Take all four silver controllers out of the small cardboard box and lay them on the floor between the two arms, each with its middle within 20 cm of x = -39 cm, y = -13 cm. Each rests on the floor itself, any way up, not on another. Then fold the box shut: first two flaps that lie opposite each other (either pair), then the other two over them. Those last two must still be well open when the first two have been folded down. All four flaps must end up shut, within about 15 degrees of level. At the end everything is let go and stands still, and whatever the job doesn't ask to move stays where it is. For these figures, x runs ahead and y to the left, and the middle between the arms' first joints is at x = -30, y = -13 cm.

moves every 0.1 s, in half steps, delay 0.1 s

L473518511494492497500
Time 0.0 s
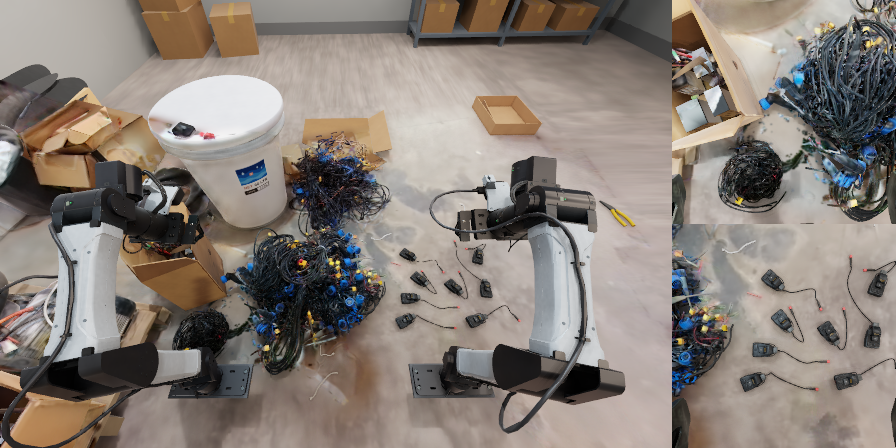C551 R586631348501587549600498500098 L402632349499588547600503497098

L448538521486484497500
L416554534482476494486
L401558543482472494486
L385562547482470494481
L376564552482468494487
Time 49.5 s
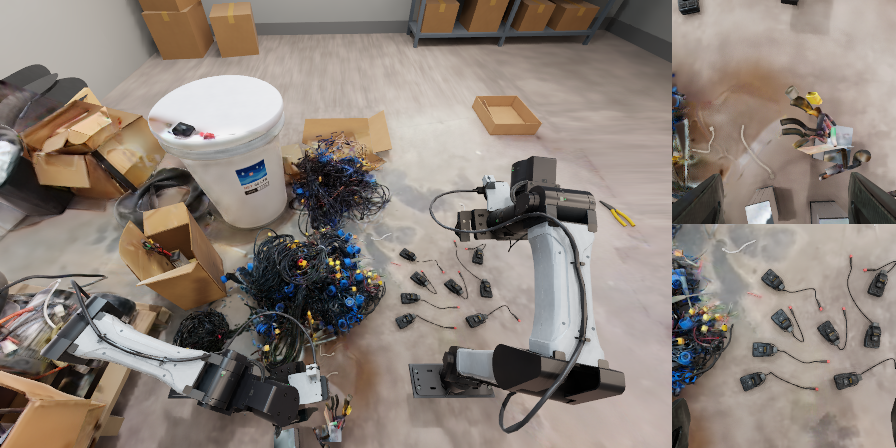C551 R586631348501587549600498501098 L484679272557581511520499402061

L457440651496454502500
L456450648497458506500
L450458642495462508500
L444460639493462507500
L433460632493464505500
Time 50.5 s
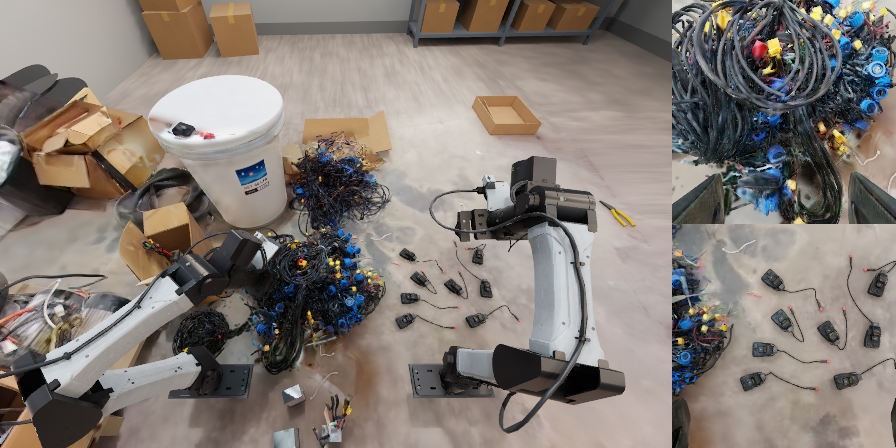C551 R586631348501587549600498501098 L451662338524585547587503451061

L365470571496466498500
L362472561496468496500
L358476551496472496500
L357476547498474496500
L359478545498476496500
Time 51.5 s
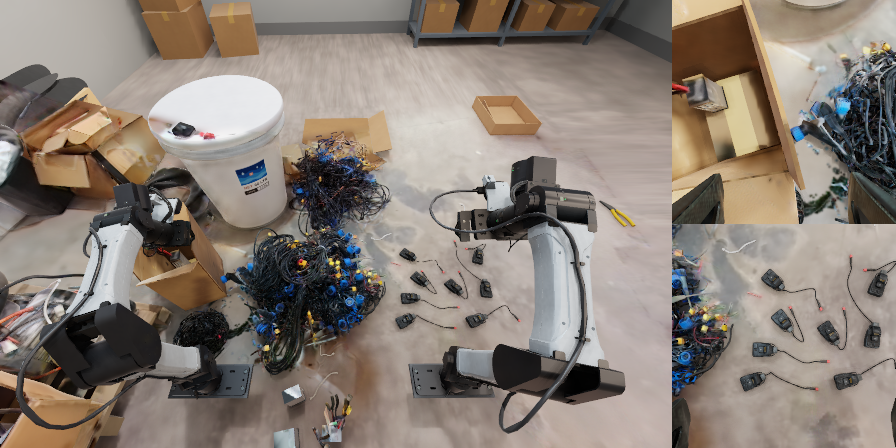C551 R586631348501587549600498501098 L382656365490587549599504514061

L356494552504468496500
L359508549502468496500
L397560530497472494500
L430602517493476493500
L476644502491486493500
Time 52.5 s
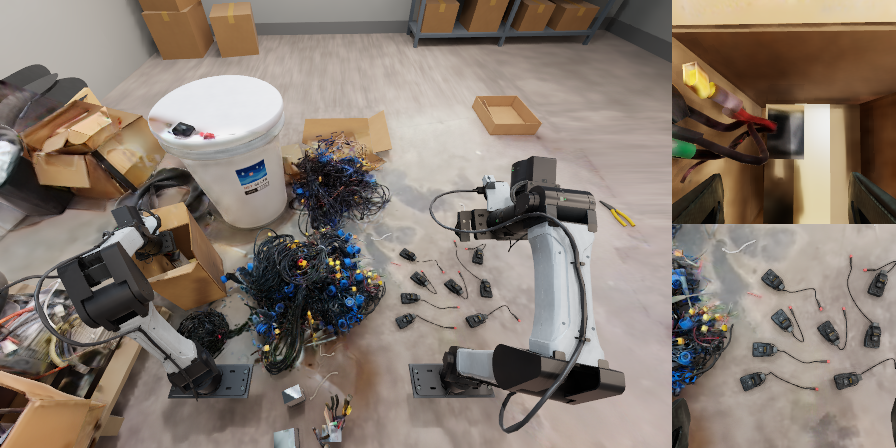C551 R586631348501587549600498501098 L350691377474586544591507541061

L500584500500500496500
L497544506504502496500
L497514506
L502510500
L505514494499502494500
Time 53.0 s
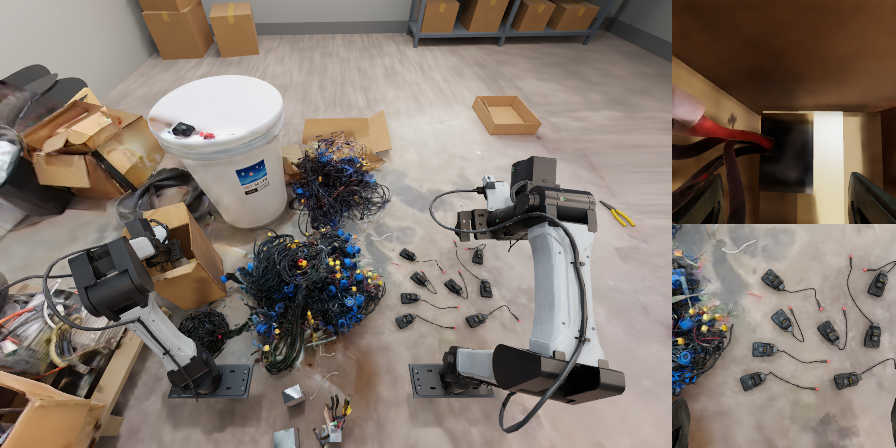C551 R586631348501587549600498501098 L348702379472584547591508541061

L505514494499502494500
L505514494499502494500
L507516493497502494500
L505514492497502494500
L505510494
L504506496
L504504498
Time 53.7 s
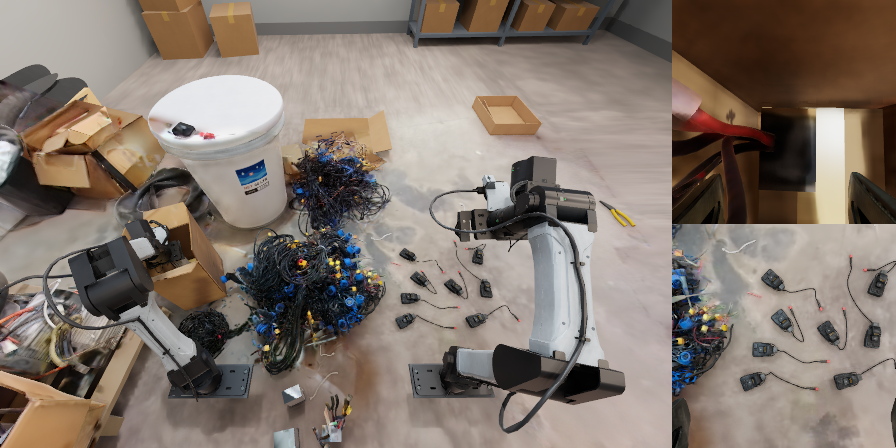C551 R586631348501587549600498501098 L348704378473585546591507541061

hold
hold
hold
hold
hold
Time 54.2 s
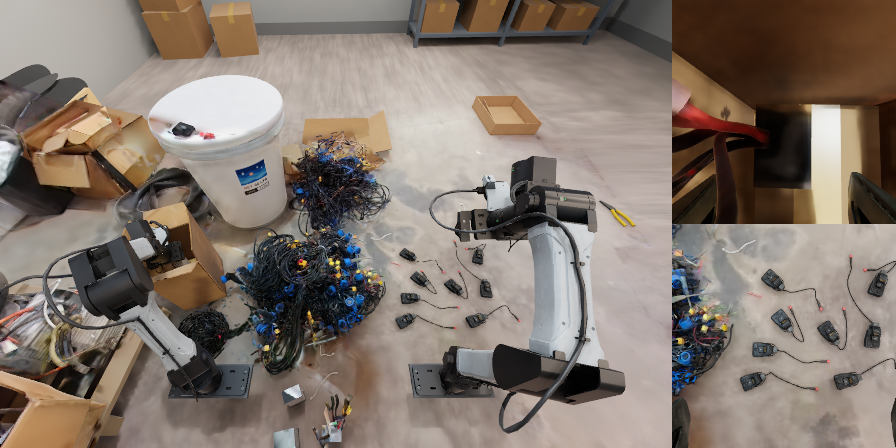C551 R586631348501587549600498501098 L349704378474585546591506541061

L501532494496500498500
L503564488492498495500
L503578492494498495500
L501574494
L493536507504500502500
L489508515509500507500
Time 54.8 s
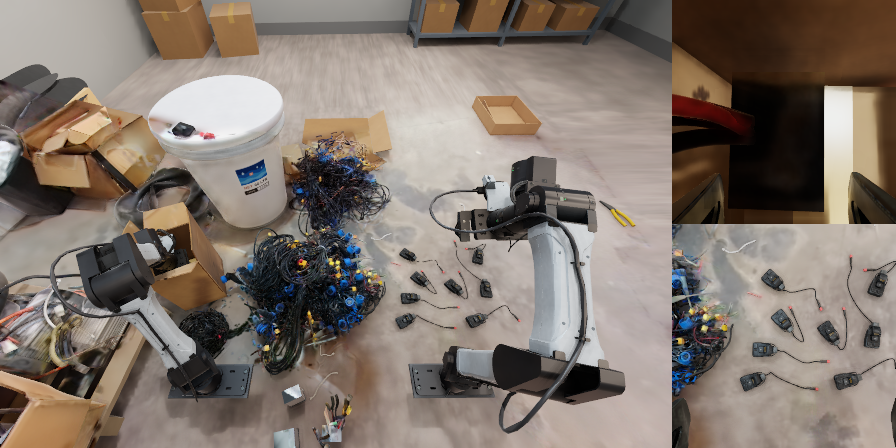C551 R586631348501587549600498501098 L349717377476587543591505541061

L491494513507500507500
L495496506
hold
hold
L497486506504500502460
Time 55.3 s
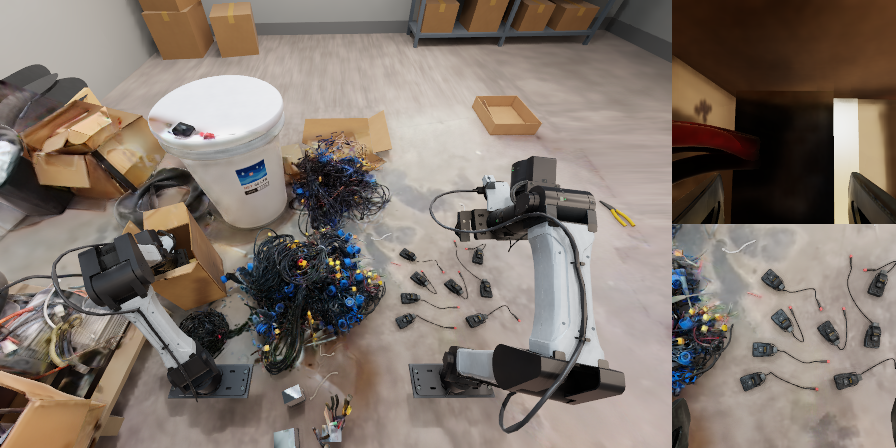C551 R586631348501587549600498501098 L348717378475585545591506541061

L495472512508500505460
L495440514509500507481
L492408515511500509487
L495358514513500509487
L490308523519500512487
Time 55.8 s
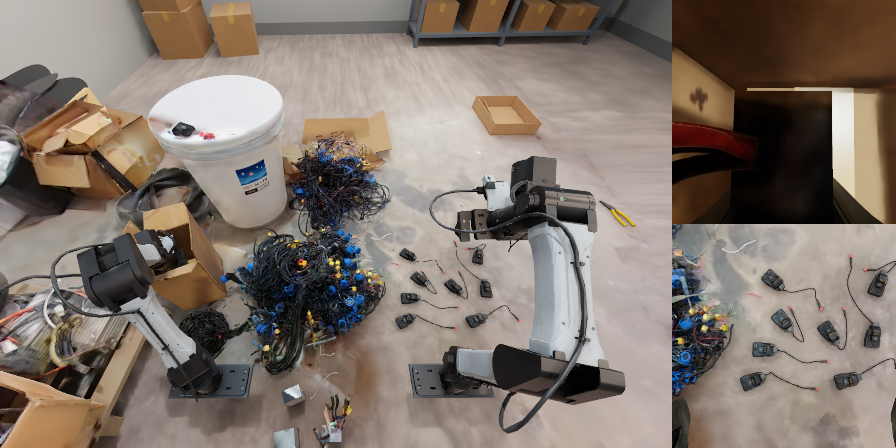C551 R586631348501587549600498501098 L350716376477588542591504540033

L482258538529502517490
L477230548534502517490
L490234545533504515490
L500250538529506511490
L516278538522508506490
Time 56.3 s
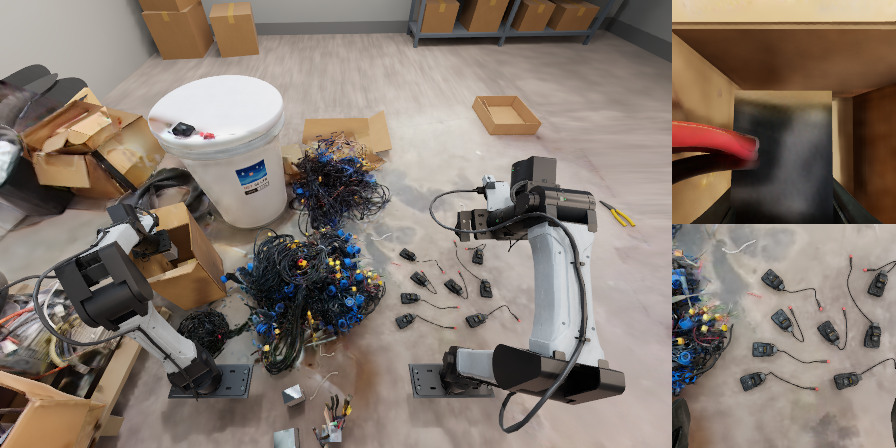C551 R586631348501587549600498501098 L350680376479588543592503539033

L530296543520510502490
L536310544520506504490
L544332546520506506490
L535376530514500503490
L523406510512494503490
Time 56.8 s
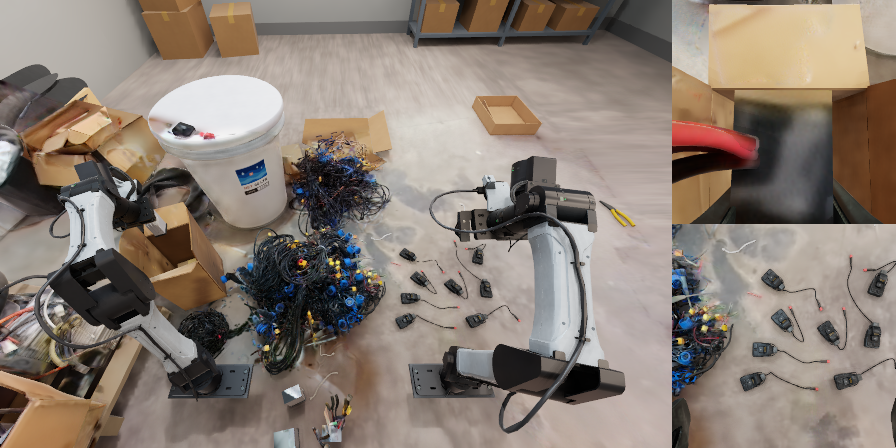C551 R586631348501587549600498501098 L356652379483588545594500535033

L508434505512494503490
L501446506512494505490
L501454510511496507490
L501458510511496507490
L499458510511496507490
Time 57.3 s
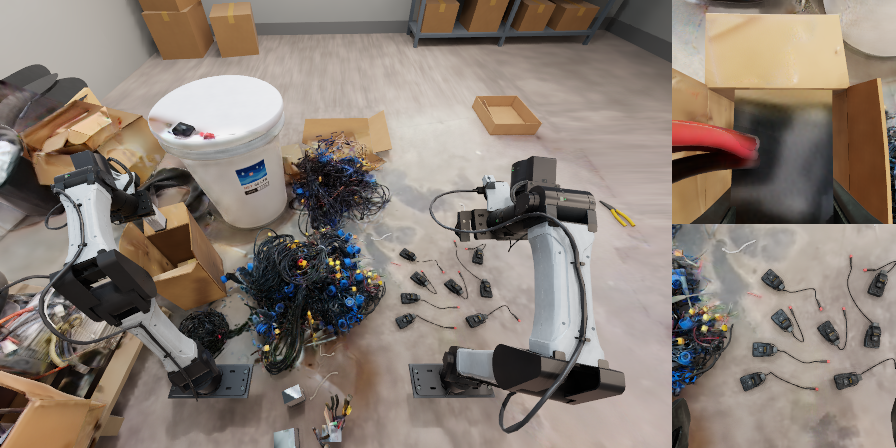C551 R586631348501587549600498501098 L358647379484588544593499536033

L499456508511496507490
L501462508511498507490
L504474504508498505490
L504480500506500503490
L502480500506500503490
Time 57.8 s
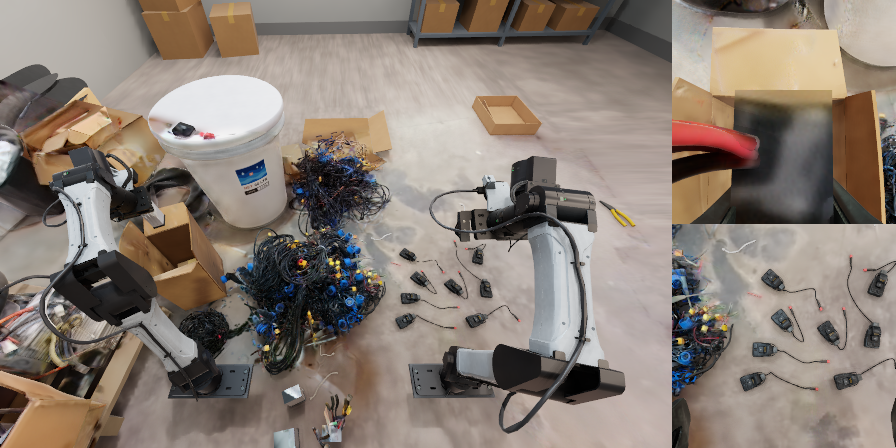C551 R586631348501587549600498501098 L358644380482587546593500538033

L500482500506500503490
L500482498
L500484496
L500486496
L500492498
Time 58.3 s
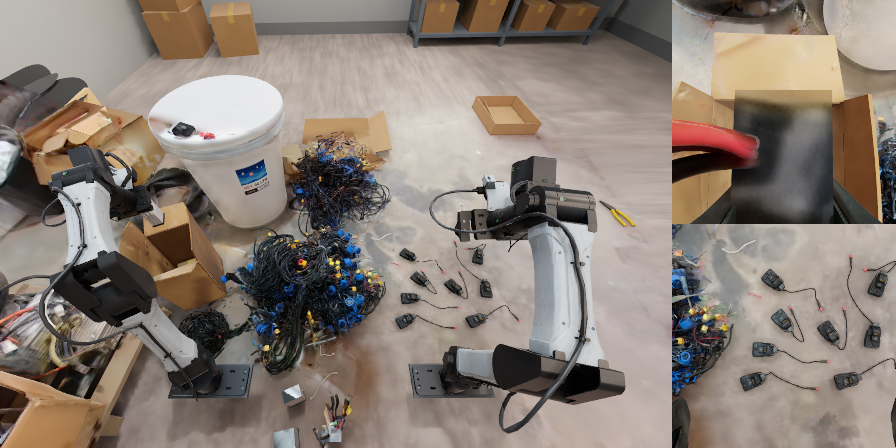C551 R586631348501587549600498501098 L358643381481586548593500538033

hold
hold
hold
L536496501500508500490
L574492503500516502490
L622494506500528500490
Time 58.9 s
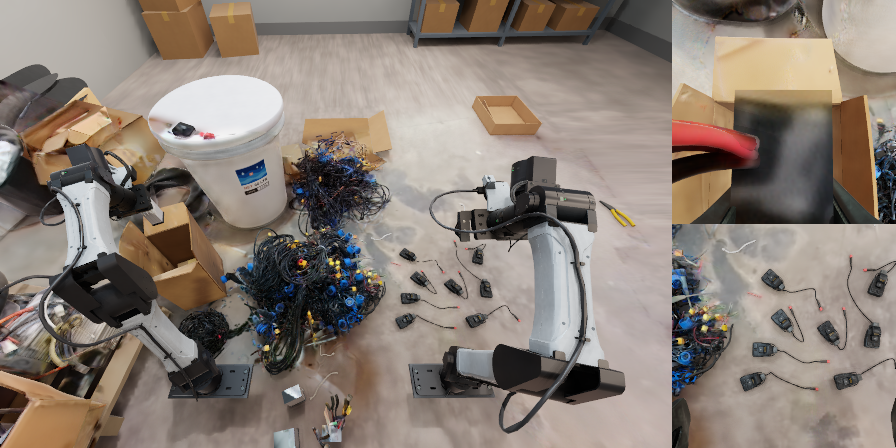C551 R586631348501587549600498501098 L360641381480585549593500536033

L648504504498534498490
L659522495494536495490
L664536488490538495490
L659550459488540497490
L651556436490542497490
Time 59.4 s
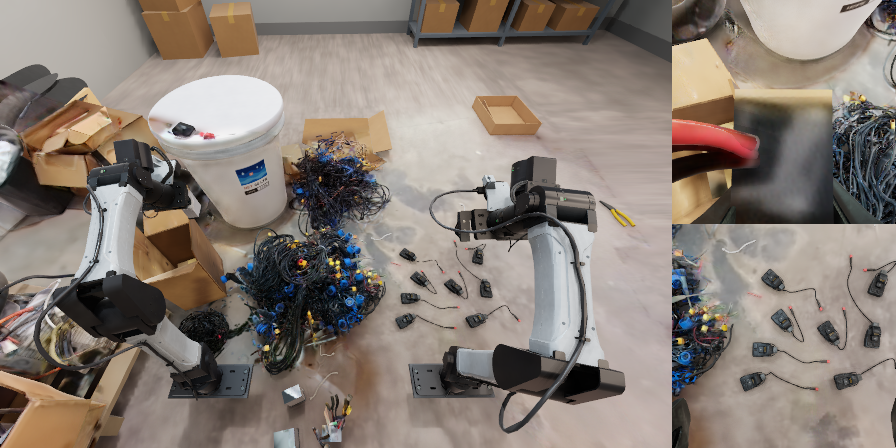C551 R586631348501587549600498501098 L392638381494583555599501510033

L641562415490544499490
L640562407492546499490
L642566407492550499490
L642570405490552499490
L640572407490552501490
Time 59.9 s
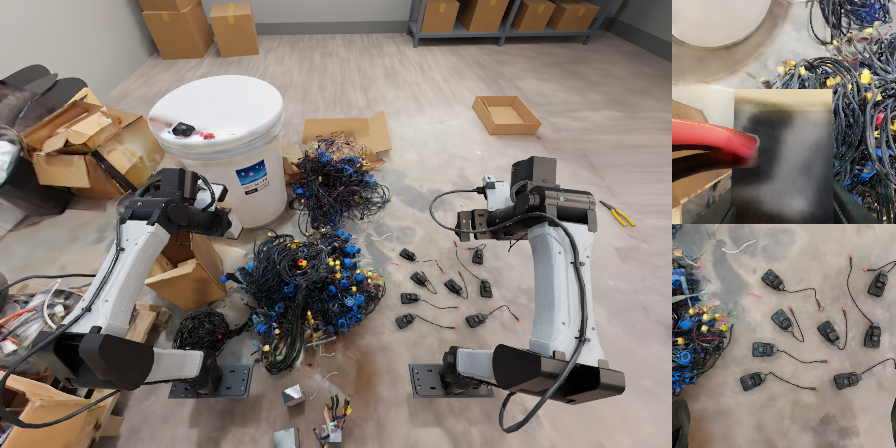C551 R586631348501587549600498501098 L423644364511582555598501479033

L638572405488550501490
L634574402488548503490
L626576400487544505490
L615582393487542507490
L603586387489542509490
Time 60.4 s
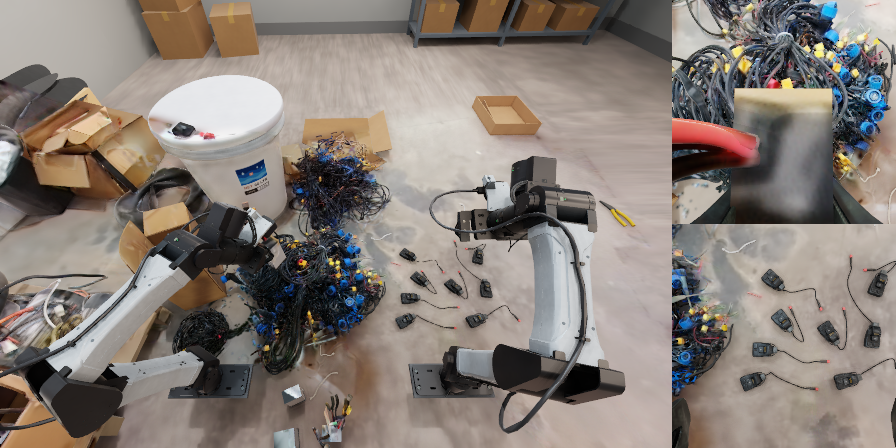C551 R586631348501587549600498501098 L455653344534582546581500441033

L590592380489540509490
L580594375491540511490
L565602368491540513490
L555606365492540515490
L539618361494538520490
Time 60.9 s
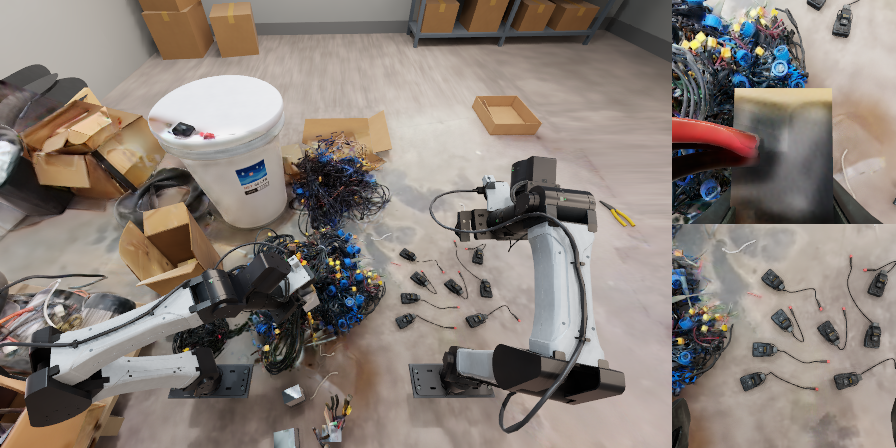C551 R586631348501587549600498501098 L477665316548582530554499416033

L529624362496536524490
L516636371498532524490
L510646380500530524490
L498666399503524526490
L488680414505520527490
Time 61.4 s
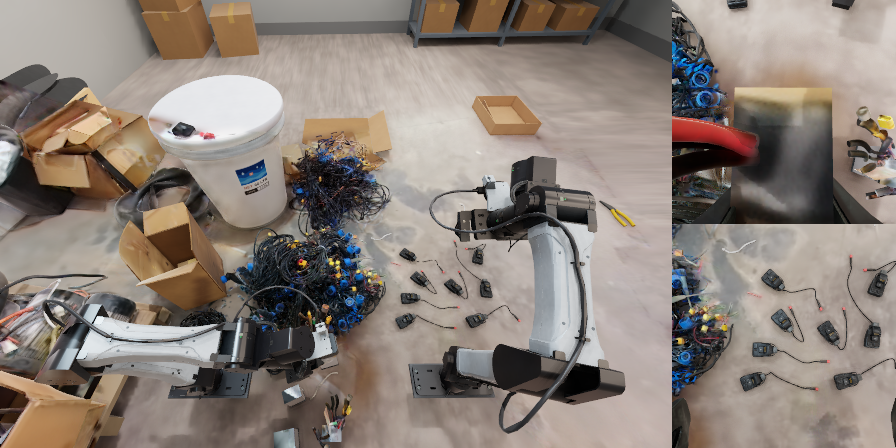C551 R586631348501587549600498501098 L489684286553584512524499403033

L475696447507510527490
L462706472507502527490
L456704498508496525490
L449698509508494523490
L454664514508492521490
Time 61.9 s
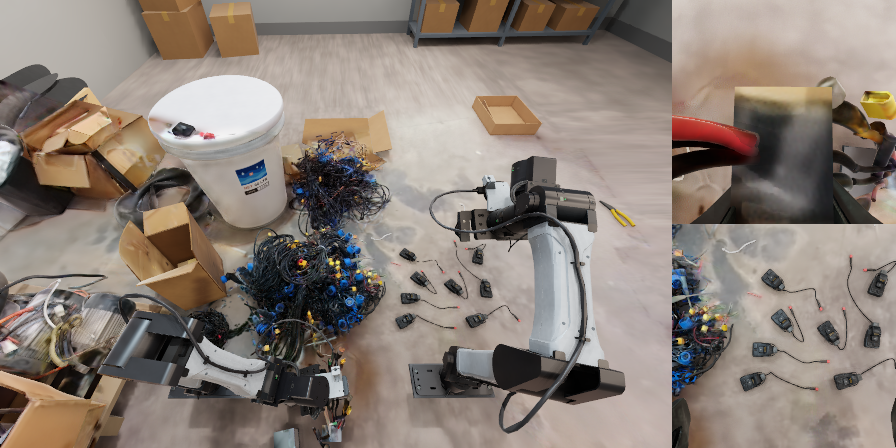C551 R586631348501587549600498501098 L495717274554584507515499401033

L459634512506494519490
L469590511505494511490
L479560510504496504490
L475542512505496507490
L467536513507496511490
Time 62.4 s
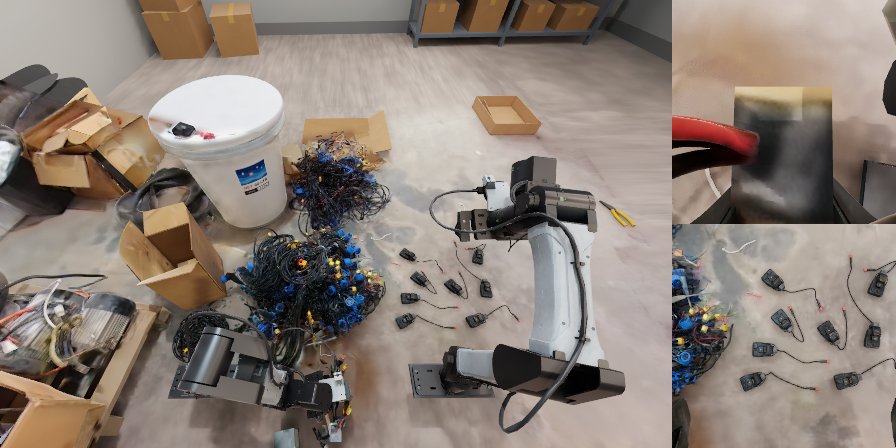C551 R586631348501587549600498501098 L497733273556582508517498401033

L461536512507496515490
L463534512507498515490
L463534510505498513490
L463534510505498513490
L467528509505498513490
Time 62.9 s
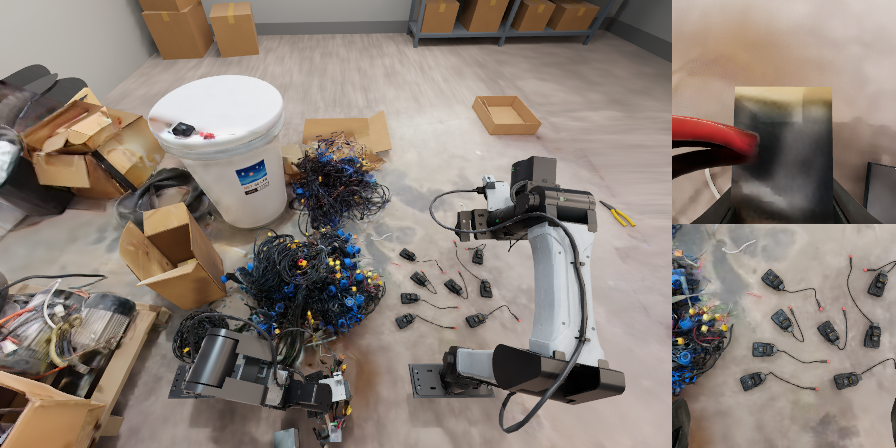C551 R586631348501587549600498501098 L496735274555583509518499402033

L471518507503498510490
L479510506503500506490
L483508504
L490506503
L496504500
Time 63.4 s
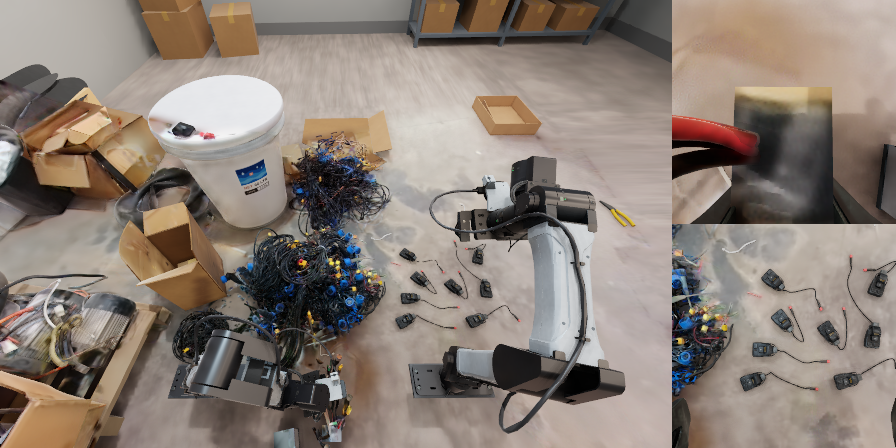C551 R586631348501587549600498501098 L493737275552585511518502402033

hold
hold
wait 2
L506488499498500496526
L514478497499500494526
L518448498497500490516
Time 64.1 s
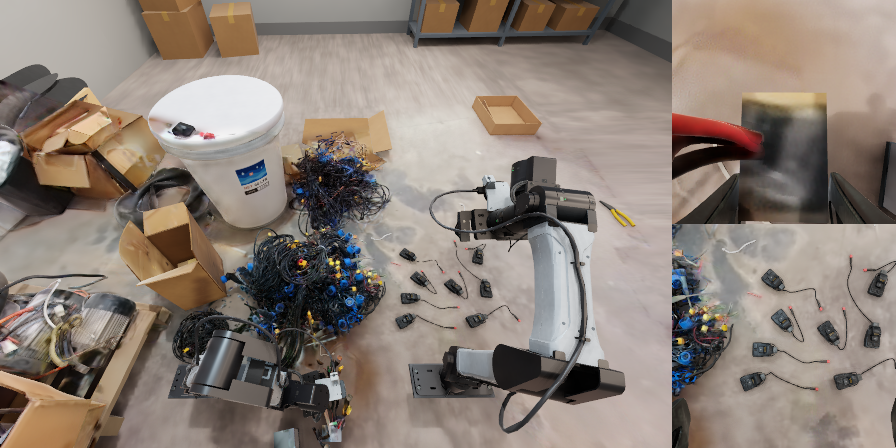C551 R586631348501587549600498501098 L493737275552585511518502402057

L524420496497500488500
L526380499497500486500
L524358502497498486500
L521332512496496483500
L520316518496496483500
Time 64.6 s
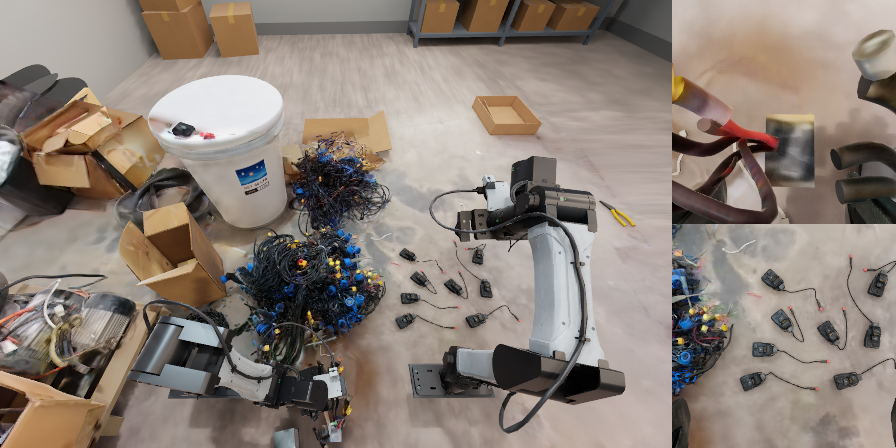C551 R586631348501587549600498501098 L493719275553584512519502402057

L506320547493488489495
L495332570490480495495
L474372600485470509487
L463404615480464518489
L452434628476460524483
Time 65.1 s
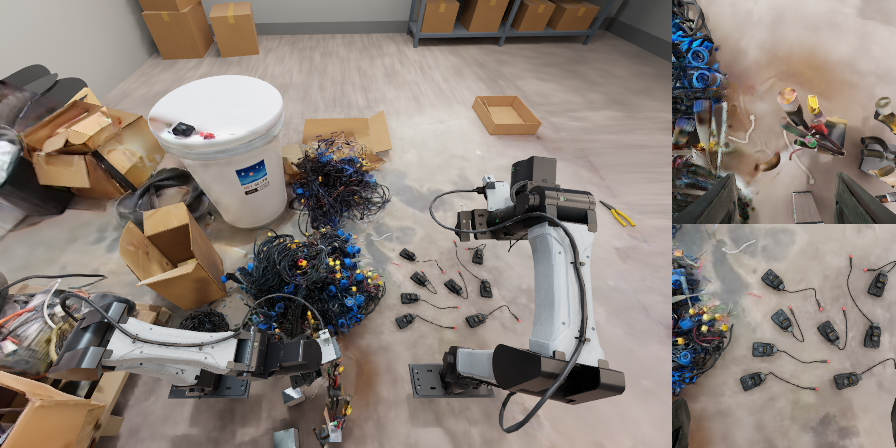C551 R586631348501587549600498501098 L486689291544588518536502407045

L451446630474460524487
L447456632472460521483
L441460631472460519488
L429460628475458514486
L422462625477456510491
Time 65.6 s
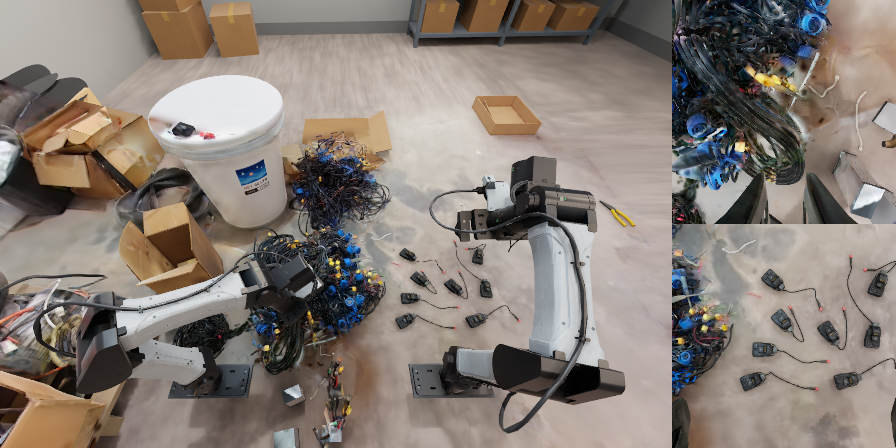C551 R586631348501587549600498501098 L470681321514598515568501427017

L410466618481454506493
L403470615483452504500
L391476608486452503500
L383480605488450501500
L376484599490450497495
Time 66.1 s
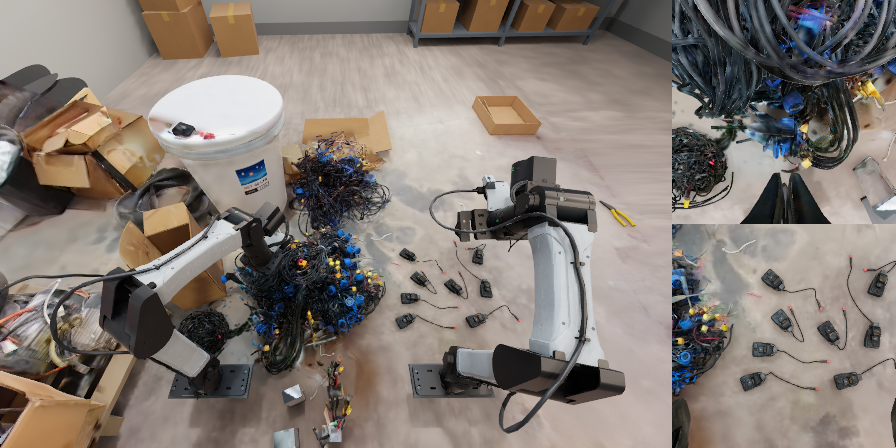C551 R586631348501587549600498501098 L446675346501600506591502459005

L372484594494450497495
L367486590496450496500
L365490589496450496500
L363492589497448494500
L363494591499448494500
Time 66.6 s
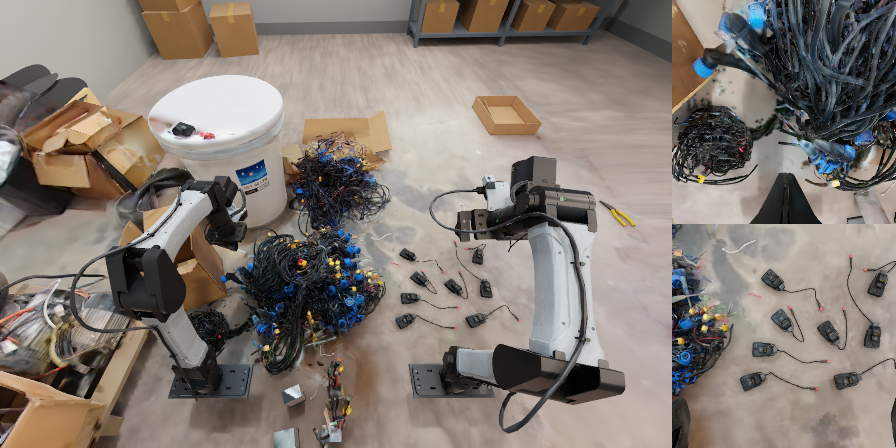C551 R586631348501587549600498501098 L417673366498600501600502497000

L363494585499446494500
L362496579498444496500
L360498551504450496500
L357498526508458497500
L371504482502472496500
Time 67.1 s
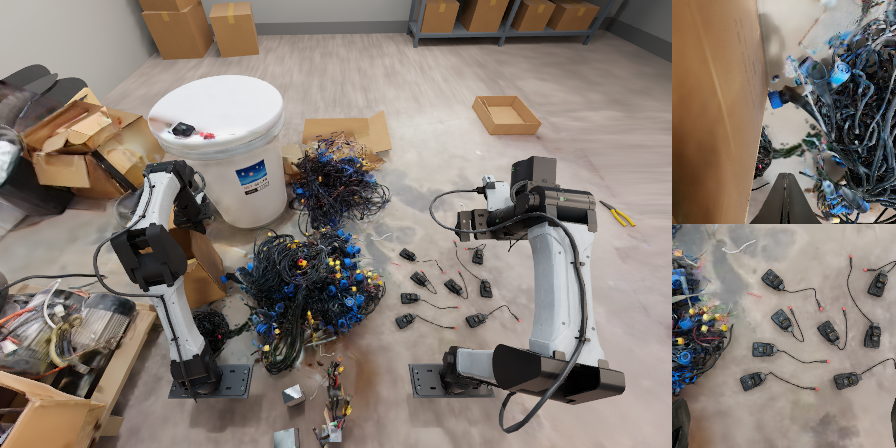C551 R586631348501587549600498501098 L386673382498600500595502531000

L386516457497486494500
L426546459491500491500
L455572466489506491500
L483570490495508493500
L500556504500508496500
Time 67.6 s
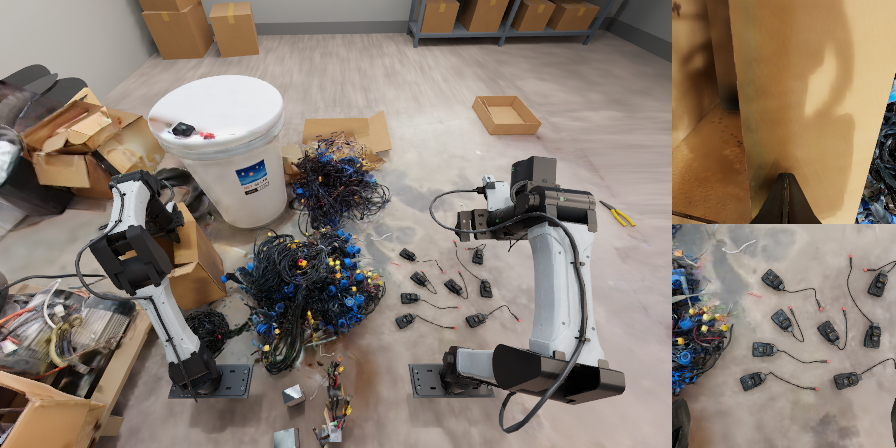C551 R586631348501587549600498501098 L367680376499600497592502540000

L497524506504504496500
L496500502506502499500
L482472498510500499500
L471444493516498502500
L451402483522496506500
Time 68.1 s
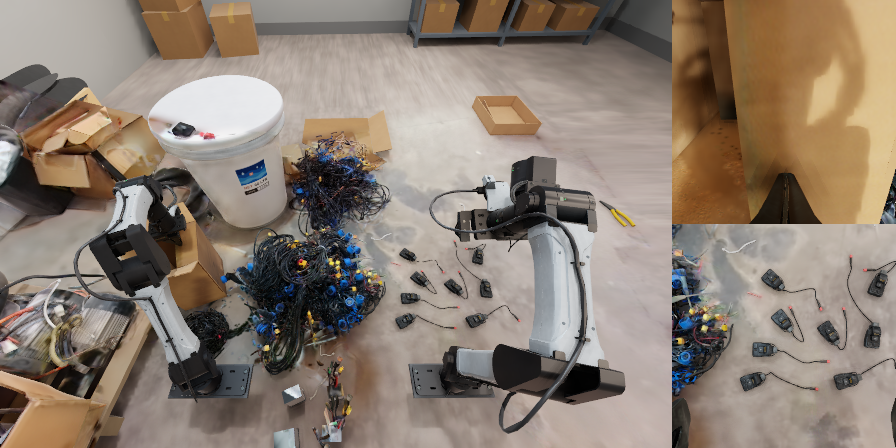C551 R586631348501587549600498501098 L366683376499600499593502538000

L438362476527496509500
L417354468531498511500
L397370462531500511500
L374416448525502508500
L361452444521504508500
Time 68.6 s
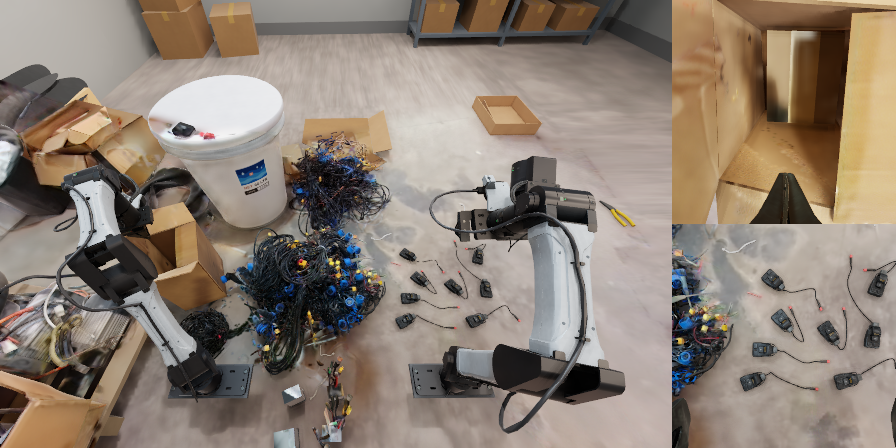C551 R586631348501587549600498501098 L349663370491599511590504543000

L370492451514508505500
L383516463510512505500
L433558491496518496500
L468582515489520491500
L513580527485516487500
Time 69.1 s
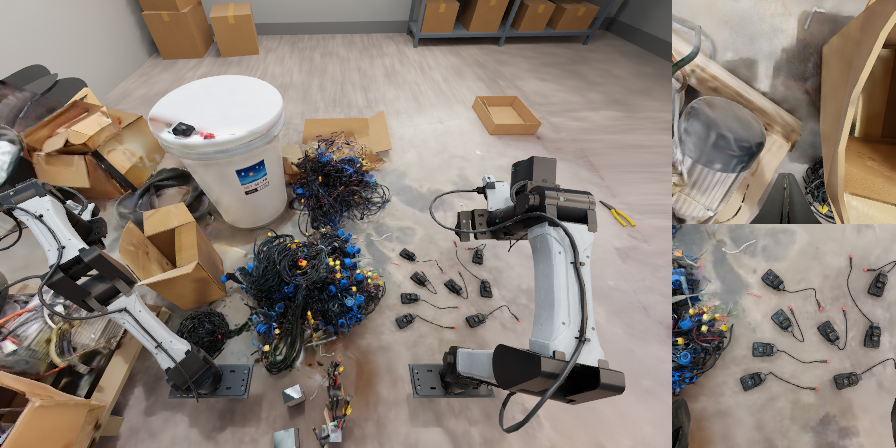C551 R586631348501587549600498501098 L325663360486598515590507542000

L541566530483512488500
L583524534489508489500
L607504534491504489500
L617508533491498487500
L619508534491494487500
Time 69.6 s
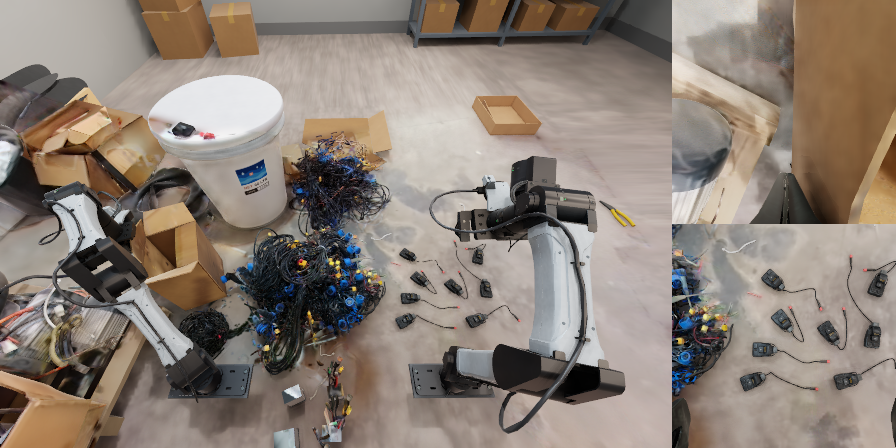C551 R586631348501587549600498501098 L337676367495600502595504532000

L588534525493490487500
L561562516491488487500
L523552510499486492500
L499536508506486497500
L495520506506488497500
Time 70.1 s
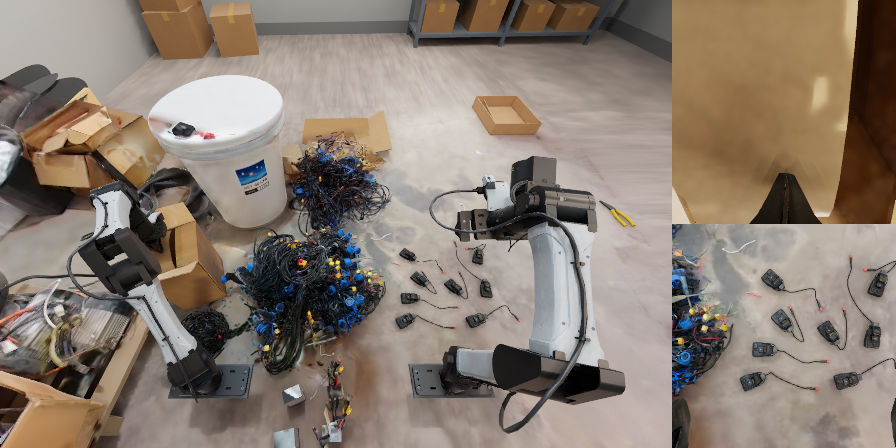C551 R586631348501587549600498501098 L351686372499600495594502533000

L500510498505492494500
L500510500505492494500
L500510500503494494500
L500510498503494494500
L500510500503494494500
